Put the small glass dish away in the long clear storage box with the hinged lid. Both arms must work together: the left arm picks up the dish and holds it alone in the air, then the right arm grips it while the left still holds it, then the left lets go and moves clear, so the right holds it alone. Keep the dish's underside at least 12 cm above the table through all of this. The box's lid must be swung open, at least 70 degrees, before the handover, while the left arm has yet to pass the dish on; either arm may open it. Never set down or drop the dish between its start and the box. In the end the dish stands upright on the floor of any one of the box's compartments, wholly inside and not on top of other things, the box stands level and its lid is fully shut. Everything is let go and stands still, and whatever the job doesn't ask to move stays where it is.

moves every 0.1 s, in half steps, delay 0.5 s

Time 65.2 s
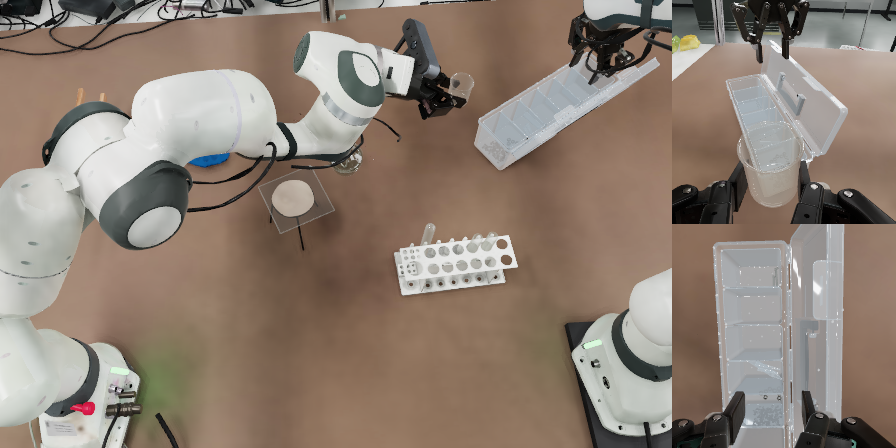C564 R626721443500600502556502417052e635610330 L560716425585551515518499402043e429647339

R448460486499514498500 L515500511502502499490
R449462485500514500500 L517500510
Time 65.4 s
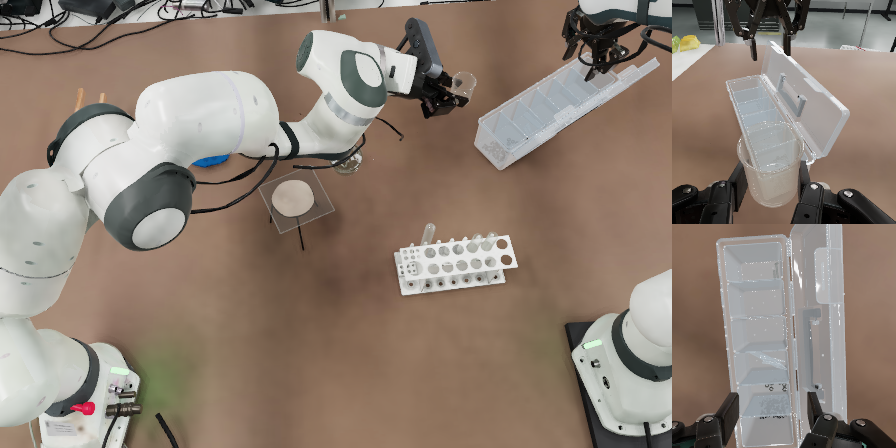C564 R620717443500600501552501414062e634610329 L562716426585551515518499402043e430649339

R445466486500514500500 L516500508
R443470487500514500500 L516500508
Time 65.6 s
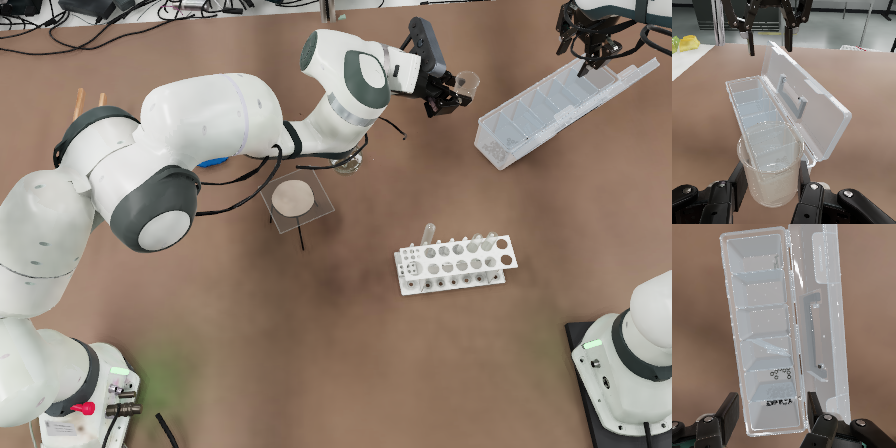C564 R615712441500600501548501412062e634609327 L563716426585551515518499402043e431651339

R439478485499512498500 L516498508
R441480484499512498500 L515500511
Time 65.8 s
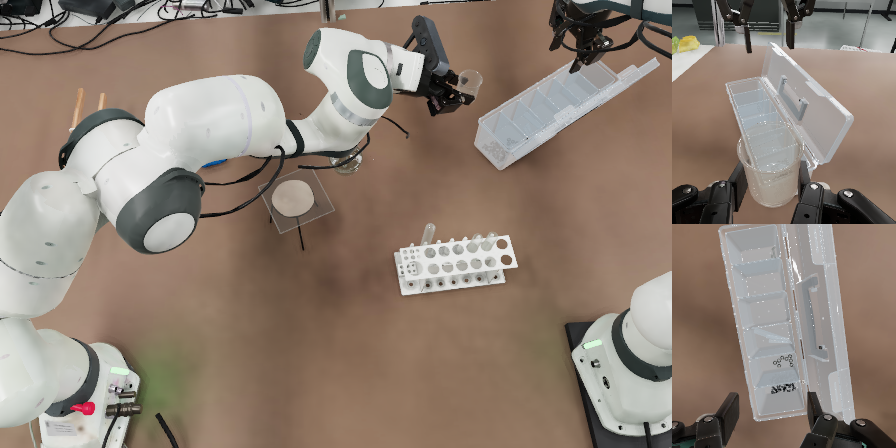C564 R610708440500600501543501410062e633609326 L565716427585551515518499402043e432653340

R439486485500512500500 L514502509
R439492488500512500500 L516500508
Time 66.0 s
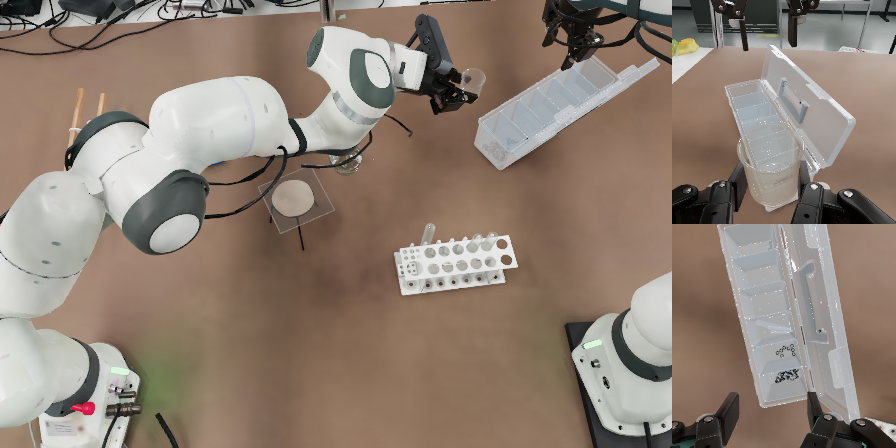C564 R604704439500600501538501408062e633609324 L567716428585550515517499402043e433655340

R441498486498512501500 L516498508
R450500489497510500500 L513500508
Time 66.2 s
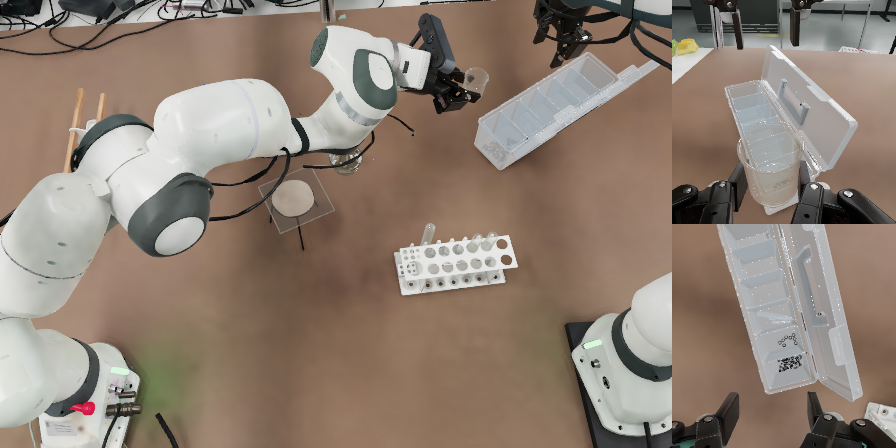C564 R598701437500600501534501406062e632609324 L568716428585550515517499402043e434657341

R463498490500508500500 L508502507
R479498495 L504500505
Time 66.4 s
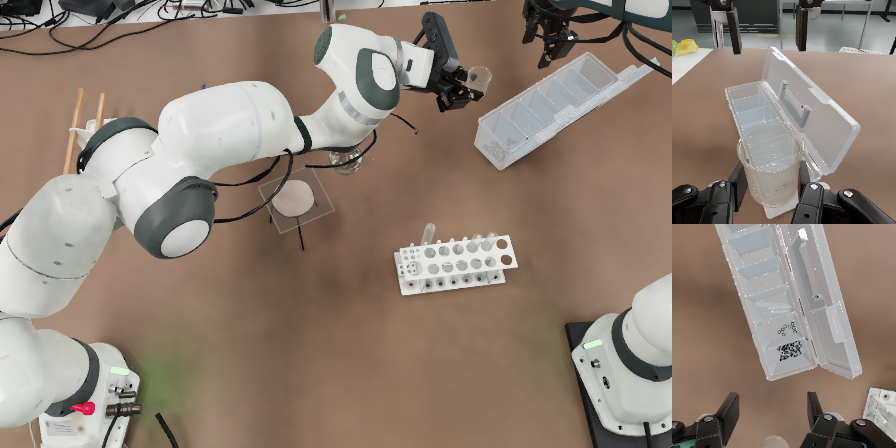C564 R592699436501600501530501404062e631609324 L570716429585550515517499402043e435659341

R482498496 L505498504
R482500496500504500500 L505500504
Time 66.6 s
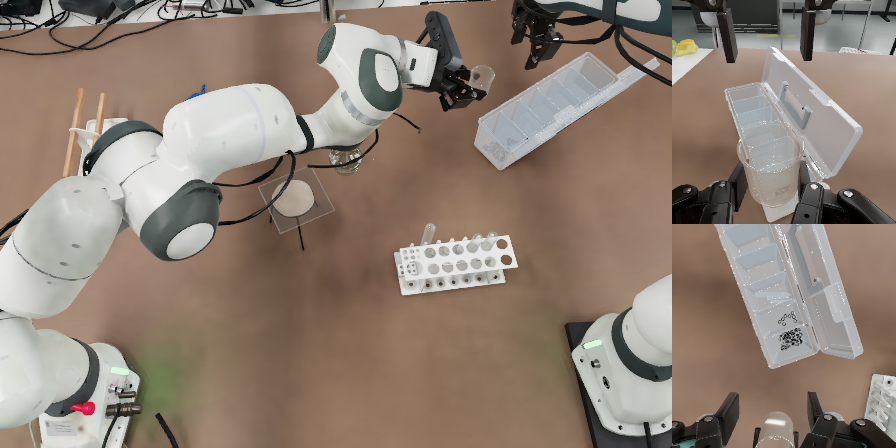C564 R585699434501600501525501403062e630609324 L571716430585550515517499402043e435662341

R478500494 L505502504
R480500497497504500500 L504500505
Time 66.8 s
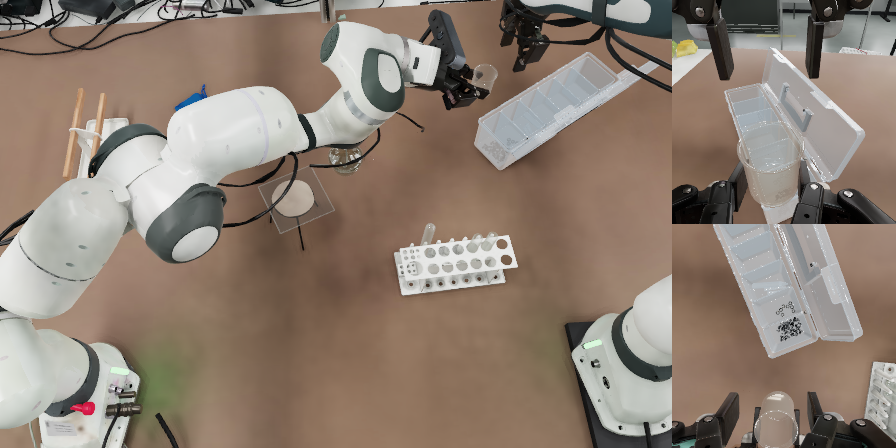C564 R582699433501600501523500403062e629609325 L572716430585550515517499402043e436663341

R486500498 L502498503
R483500497 L502500503
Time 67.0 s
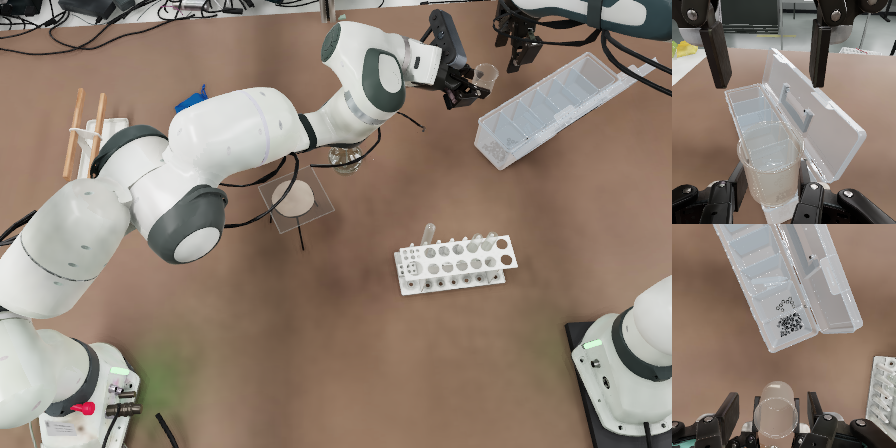C564 R579699433501600501521501402062e629609325 L573716431585550515517499402043e437665341

R482498496500504500500 L502502503
R485498496 L504500505
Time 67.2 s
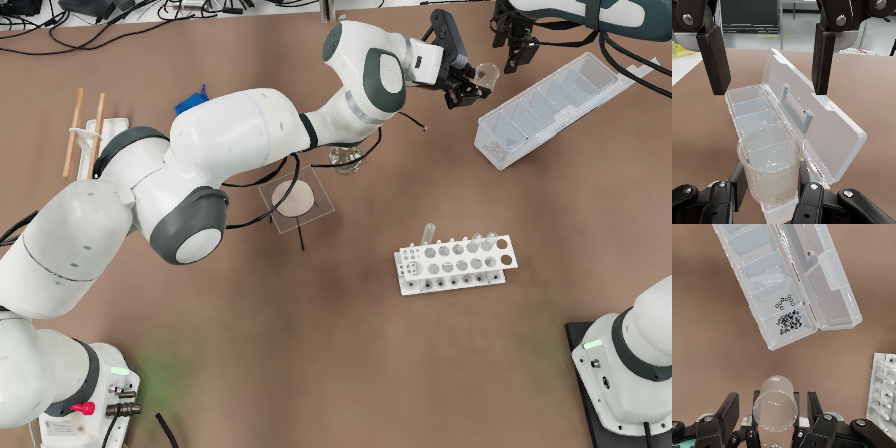C564 R577699432501600501520501402062e629609325 L573716431585550515517499402043e437665341

R492500499
hold
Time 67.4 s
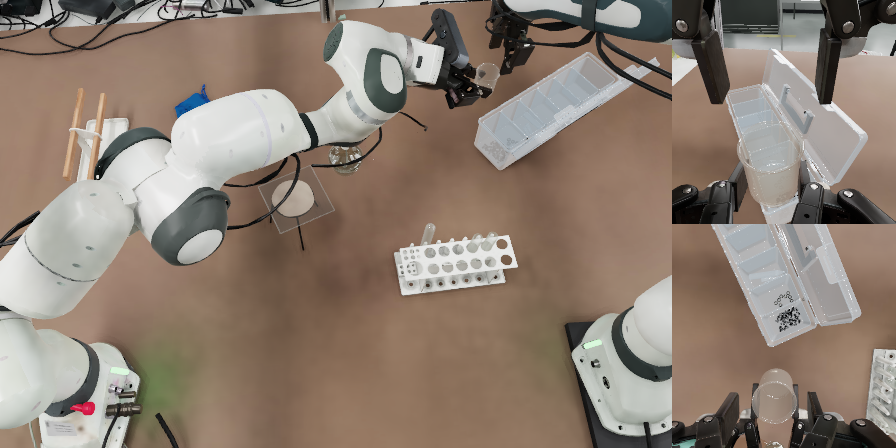C564 R575699432501600500519500402062e628609325 L574716431585550515517499402043e437666341

hold
hold
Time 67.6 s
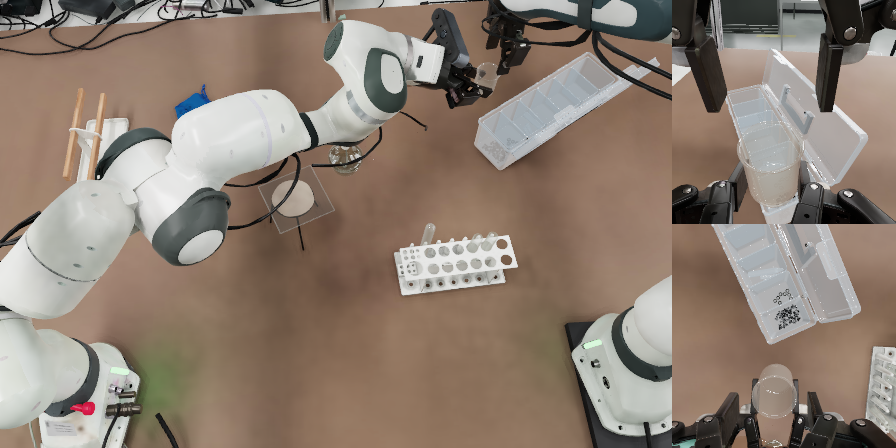C564 R574699431501600500518500402062e628610326 L574716431585550515517499402043e437667342

hold
hold
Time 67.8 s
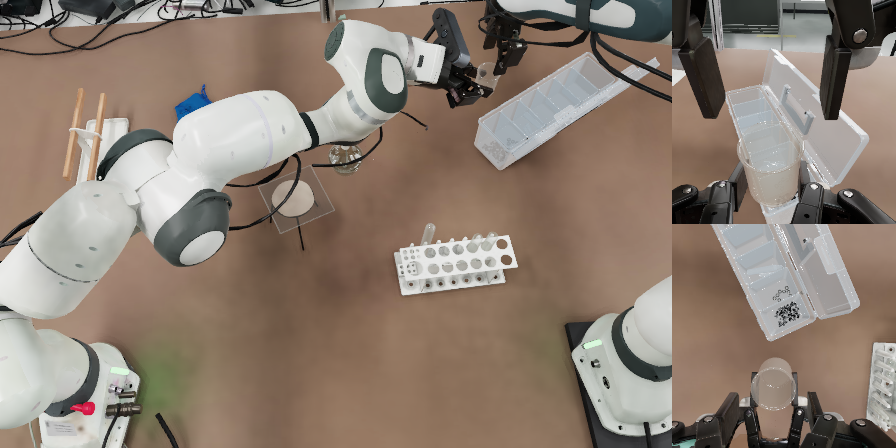C564 R572699431501600500517500402062e627610326 L574716431585550515517499402043e437668342

hold
R502514503
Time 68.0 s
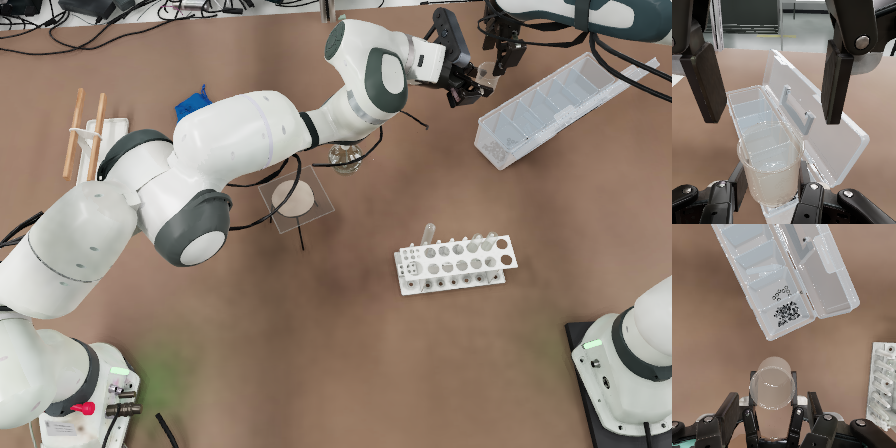C564 R572699431501600500517500401062e627610326 L574716432585550515517499402043e437668342

R504526505
R504526505
R502518503501500502500
R503512500
R503516500
R501512502
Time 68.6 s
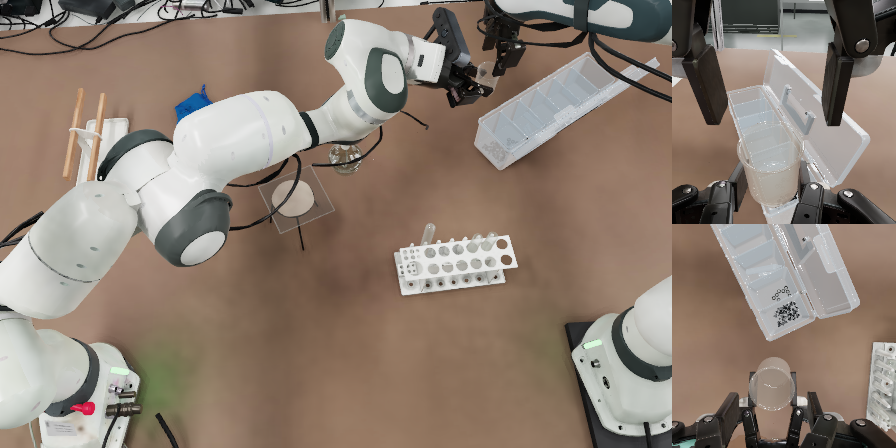C564 R572701431501600500517500401062e627610327 L574716432585550515517499402043e437668342

R500510503
R500512500
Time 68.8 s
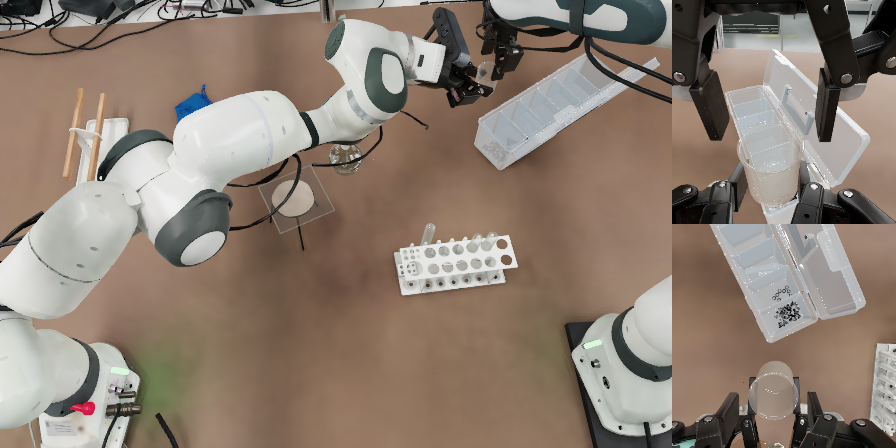C564 R572703432501600500517500401062e627610328 L574716432585550515517499402043e437668342

R500516500
R500512500
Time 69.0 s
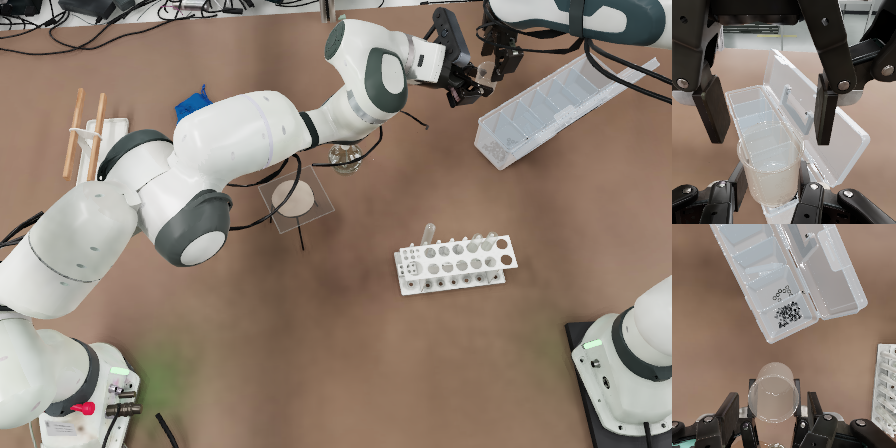C564 R573705432501600500517500401062e627610328 L574716432585550515517499402043e437668342

R500506500
hold
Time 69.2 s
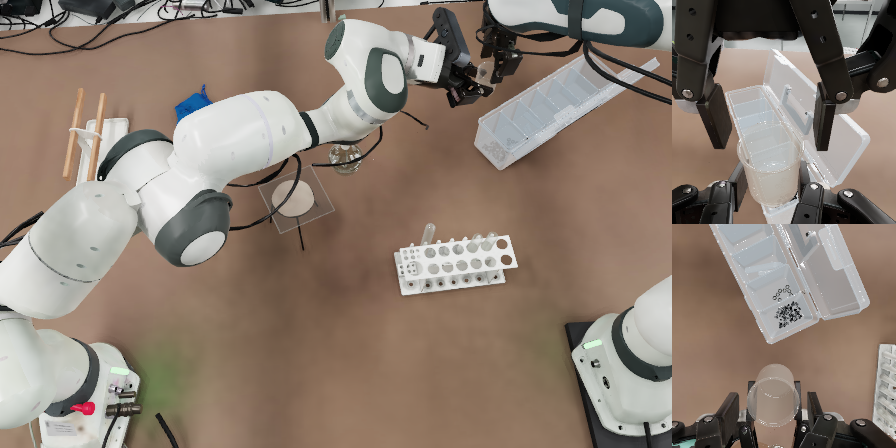C564 R573706432501600500517500401062e627610328 L574716432585550515517499402043e437668342

R500502500501500502460
R500502500501500502460
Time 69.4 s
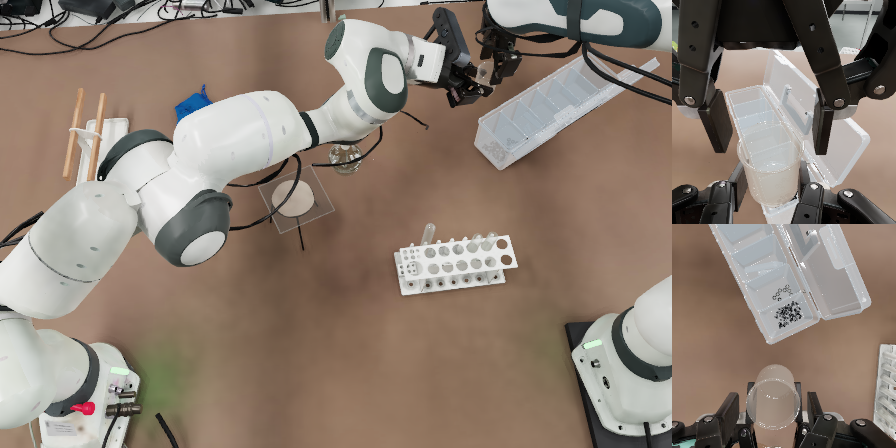C564 R573707432501600500517500401062e627610328 L574716432585550515517499402043e437668342

R502502499501500502460
R502500499501500502460
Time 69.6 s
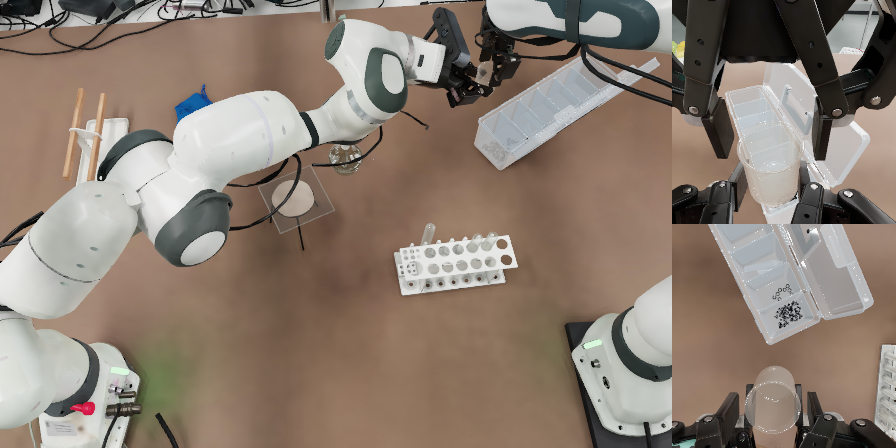C564 R573708432501600500517500401062e627610329 L574716432585550515517499402043e437668342

R502500499500500500460
R500500500500500500460
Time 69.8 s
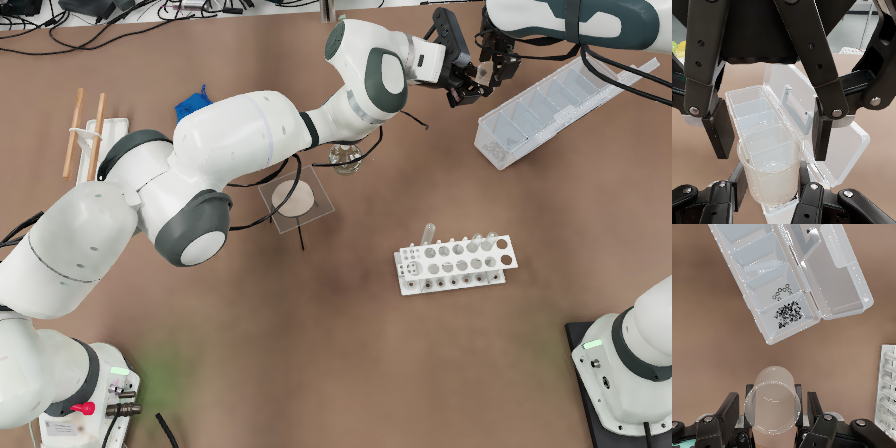C564 R573708432501600500517500401060e627610329 L574716432585550515517499402043e437668342

hold
hold
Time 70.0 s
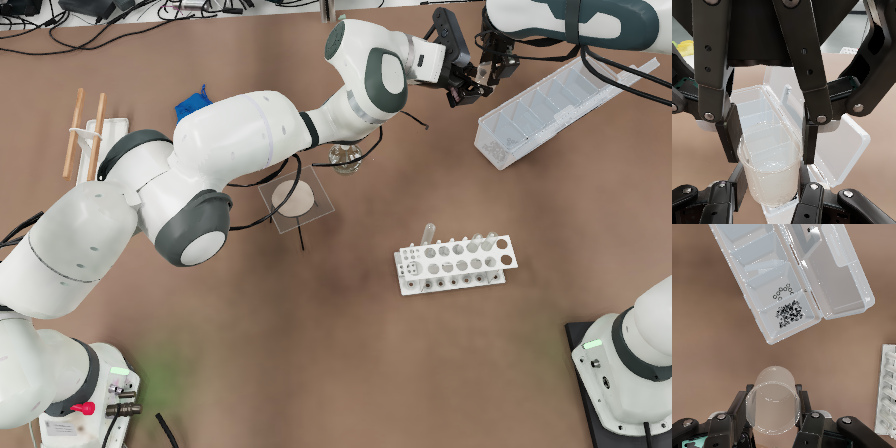C564 R573708432501600500517500401047e627610329 L574716432585550515517500402043e437668342

L497500500500500500527
L497500500500500500527
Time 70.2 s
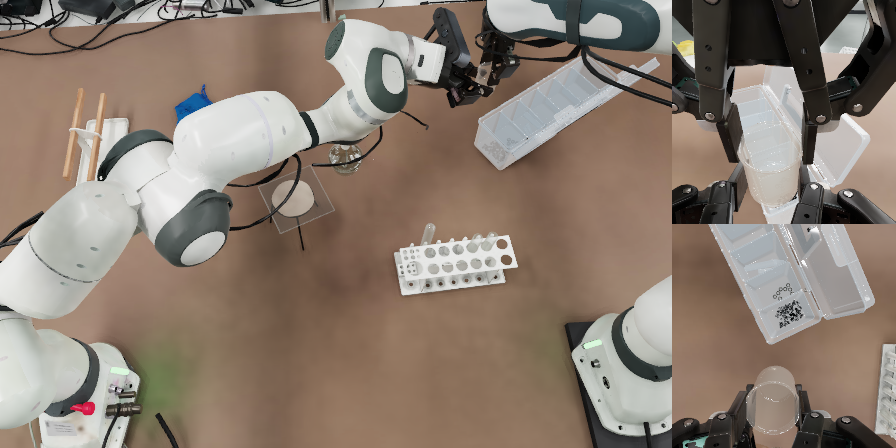C564 R573708432500600501517501401047e627610328 L574716432585550515517500402043e437668342

L497500500500500500527
L499500498501502502520
L474498492501502502511
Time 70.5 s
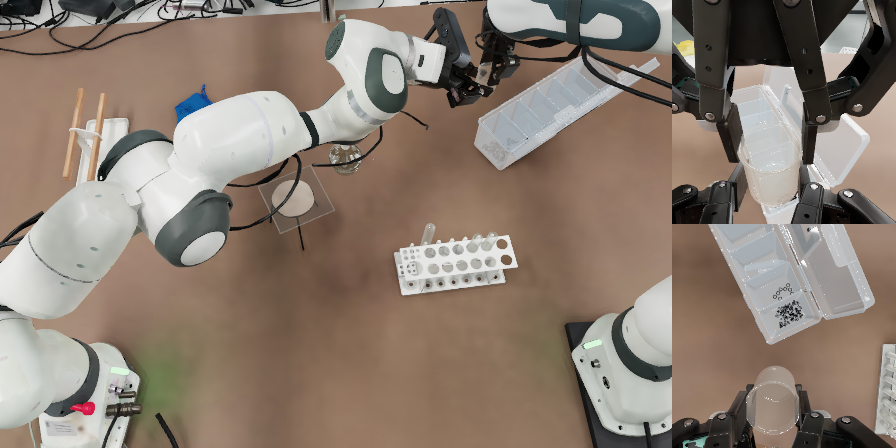C564 R573708432500600501517501401047e627610328 L574716432585550515517500402043e437668342

L446494490
L427490484
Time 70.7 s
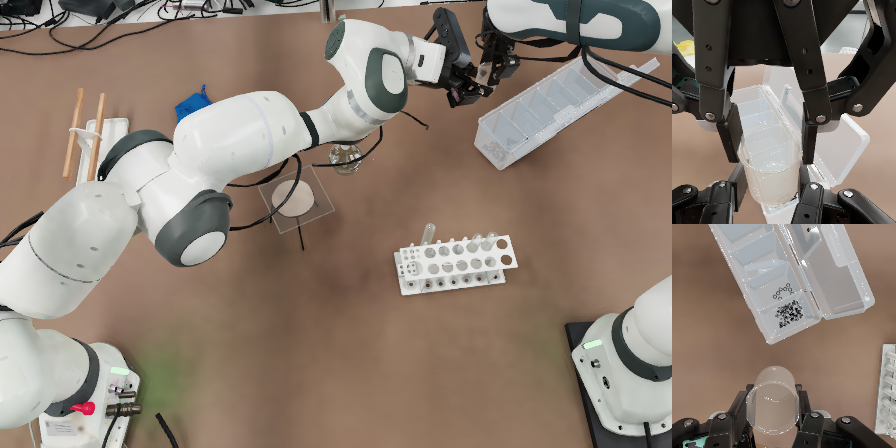C564 R573708432500600501517501401047e627610328 L574716432585550515517499402046e437668342

L430490482
R525508511500494500490 L435494486
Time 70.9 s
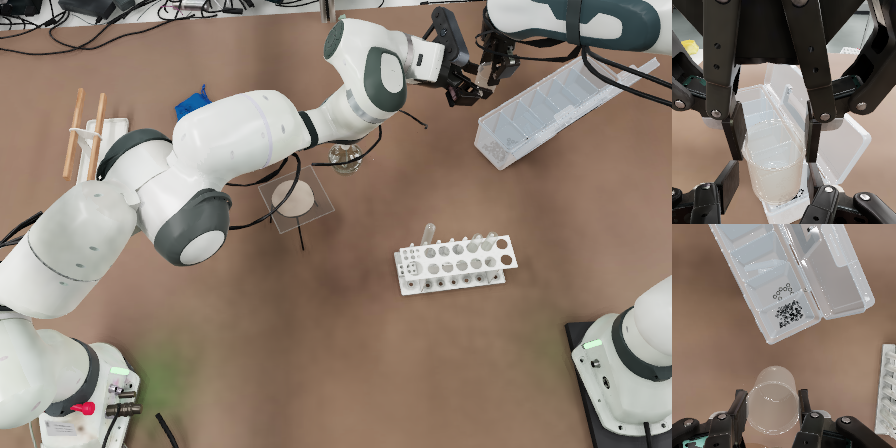C564 R573708432500600501517501401047e627610328 L574716432585550515517499402063e437667342

R548516522500490500490 L436488487
R562524527500488500490 L442474488
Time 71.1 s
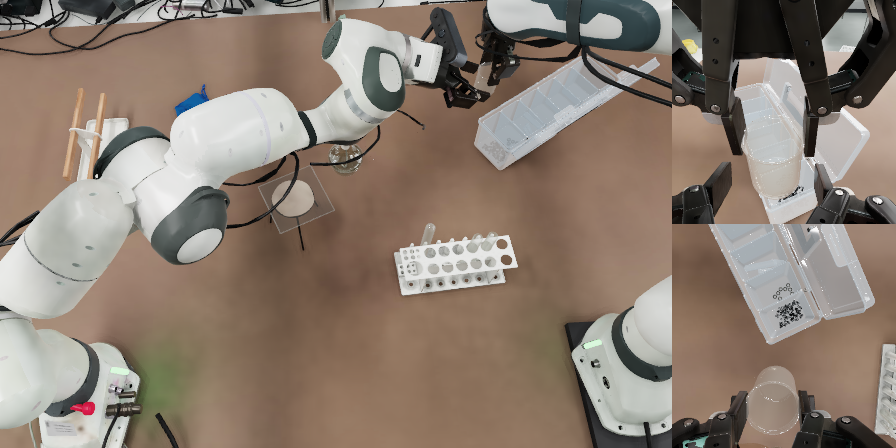C564 R573708432500600501517501401047e627610328 L571716432585551515517500401070e436663342

R554522523500486500490 L449466488
R548520522501486502490 L460458489
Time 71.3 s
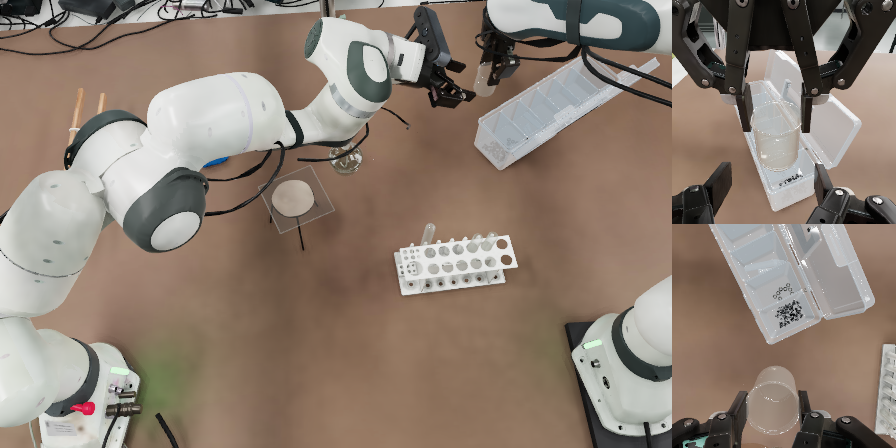C564 R573708432500600501517501401047e627610328 L564714430585551515517500401070e431653341

R555520524501488502490 L466456490
R555522524500488500490 L467454492
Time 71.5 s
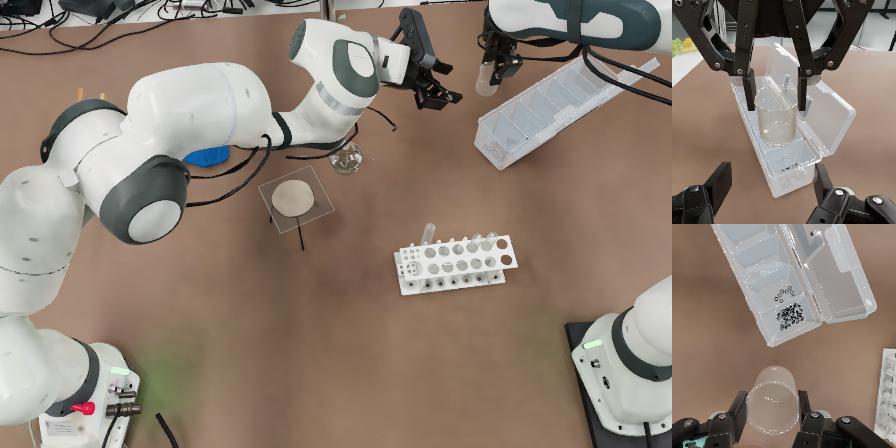C564 R576709433501600501519500402047e627610329 L557713429585551515517500401070e426647341

R552522524498488501490 L465456493
R553520526500488500490 L479474495
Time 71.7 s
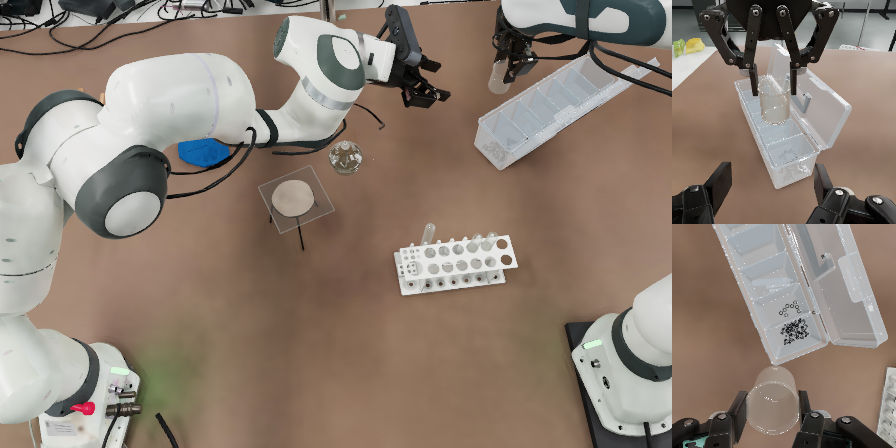C564 R582712436501600500524500403047e628610330 L551710428585551515517500401070e422641339

R556520526501488502490 L493496498
R552520524501486502490 L502508499
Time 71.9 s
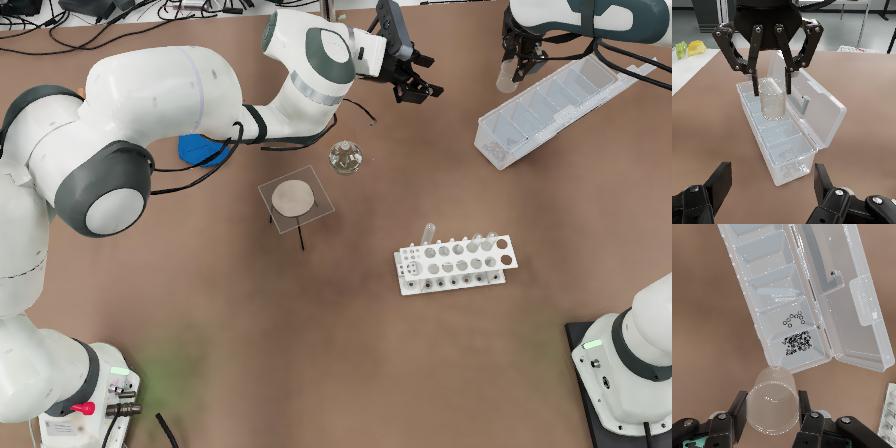C564 R588714439501600501529501404047e628611331 L547705427585550515517500401070e419636338

R551522522500486500490
R551524522500488500490 L501496502
